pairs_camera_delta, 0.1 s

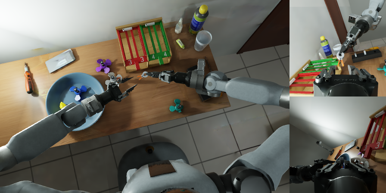R 16 -103 949, -96 -15 24, 28 -31 91, 10. L -50 -67 949, 78 -49 38, 48 87 13, 35. Camera 1109, 0 -23 -97

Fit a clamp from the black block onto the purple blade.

R: position x=-9 y=+3 z=-3 rotation rx=-0.8 ry=-0.9 rz=+0.4 grip=-10 | L: position x=+0 y=+0 z=+0 rotation rx=+0.0 ry=-0.1 rz=+0.0 grip=+1
